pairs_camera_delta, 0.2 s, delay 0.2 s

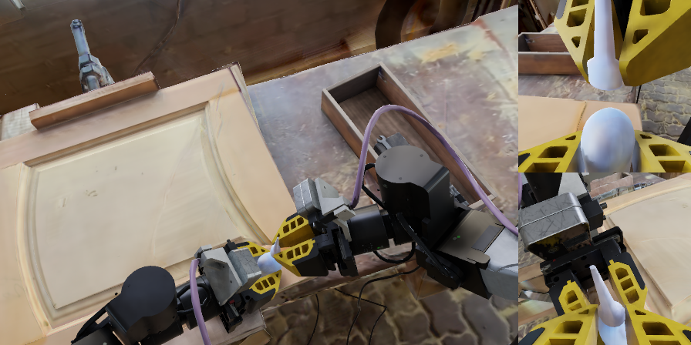R 31 102 528, -94 27 20, -8 -76 65, 17. L 13 133 568, 86 -33 39, 49 76 -43, 28. Camera 703, -6 -47 -88

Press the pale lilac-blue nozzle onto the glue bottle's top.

R: position x=-6 y=+10 z=+11 rotation rx=-0.3 ry=+0.6 rz=-0.3 grip=-17 | L: grip=-28
